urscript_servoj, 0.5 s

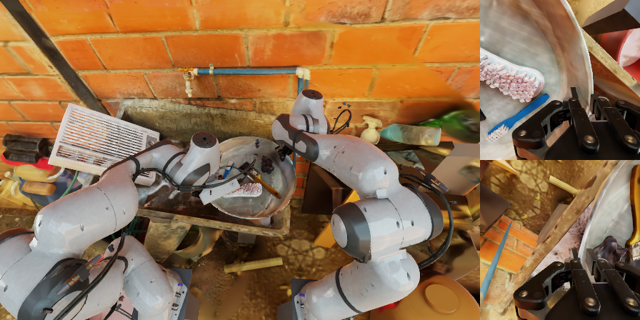R joints 20 4 -6 -120 9 120 -26, 515 -144 241, -9 11 -99, -56 82 14, 18. L joints -42 -32 16 -154 10 119 -70, 312 155 244, -5 5 -100, -56 82 7, 20. Camera -109 21 1187, 53 2 -85, 7 -100 2
servoj([0.3554, 0.0665, -0.1026, -2.0974, 0.1523, 2.0985, -0.4459]) # right
rq_move(203) # right
servoj([-0.7373, -0.5499, 0.2721, -2.6903, 0.1831, 2.0807, -1.2273]) # left
rq_move(197) # left

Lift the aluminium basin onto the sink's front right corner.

servoj([0.3217, -0.2035, -0.1112, -2.3699, 0.0914, 2.1408, -0.3069]) # right
rq_move(255) # right
servoj([-0.7969, -0.5958, 0.2181, -2.6554, 0.1875, 1.9715, -1.1786]) # left
rq_move(255) # left
